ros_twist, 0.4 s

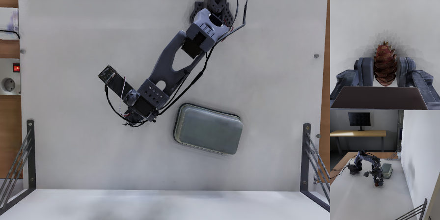R 206 -170 20, 6 -8 -99, -73 67 -10, 33. Camera 173 -120 618, 7 1 -100, -1 100 1

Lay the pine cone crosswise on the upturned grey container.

twist: {linear: {x: 0.017, y: 0.011, z: 0.072}, angular: {x: -0.10, y: -0.13, z: 0.00}}
gripper: {position: 0.013}
